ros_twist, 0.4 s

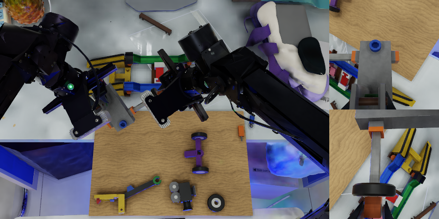R 319 -19 153, 20 53 -82, 69 52 50, 15. L 289 114 174, -3 -43 -90, -34 85 -40, 22. Camera -5 -2 855, 37 -2 -93, -4 -100 1

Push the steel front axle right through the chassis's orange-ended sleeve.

right_twist: {linear: {x: -0.003, y: 0.004, z: -0.003}, angular: {x: 0.00, y: 0.00, z: 0.02}}
right_gripper: {position: 0.029}
left_twist: {linear: {x: 0.000, y: -0.006, z: 0.003}, angular: {x: -0.04, y: -0.01, z: 0.00}}
left_gripper: {position: 0.000}
